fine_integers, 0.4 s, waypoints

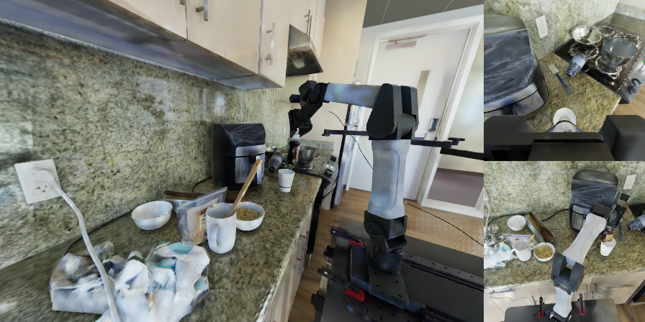R 353 -293 304, 57 -58 -59, -71 -70 0, 36. Camera 127 526 392, 52 -81 -26, -84 -54 2
35349,-29275,30405,23298,-9729,11886,3557

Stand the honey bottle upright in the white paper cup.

39286,-33590,27401,23495,-9892,11534,0
